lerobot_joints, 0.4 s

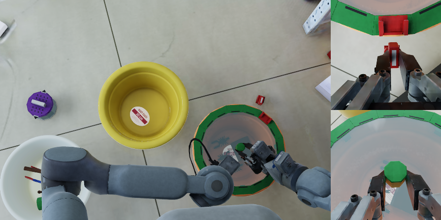R joints -53 19 -45 106 44 3 8, 286 -196 136, 49 48 -73, 70 -71 0, 26. L joints 25 -76 67 -105 -119 39 -84, 171 -77 145, 4 -4 -100, -71 -70 0, 12. Camera 112 53 1433, 23 -1 -97, -6 -100 0
{"right_j1.pos": -53.4, "right_j2.pos": 19.3, "right_j3.pos": -45.3, "right_j4.pos": 106.0, "right_j5.pos": 44.0, "right_j6.pos": 2.7, "right_j7.pos": 7.9, "right_grip.pos": 26, "left_j1.pos": 25.4, "left_j2.pos": -75.9, "left_j3.pos": 67.1, "left_j4.pos": -105.4, "left_j5.pos": -118.5, "left_j6.pos": 38.7, "left_j7.pos": -84.2, "left_grip.pos": 12}

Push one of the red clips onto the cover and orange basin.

{"right_j1.pos": -53.4, "right_j2.pos": 19.3, "right_j3.pos": -45.3, "right_j4.pos": 106.0, "right_j5.pos": 44.0, "right_j6.pos": 2.7, "right_j7.pos": 7.9, "right_grip.pos": 0, "left_j1.pos": 20.6, "left_j2.pos": -77.6, "left_j3.pos": 71.0, "left_j4.pos": -103.8, "left_j5.pos": -120.7, "left_j6.pos": 35.6, "left_j7.pos": -81.1, "left_grip.pos": 0}
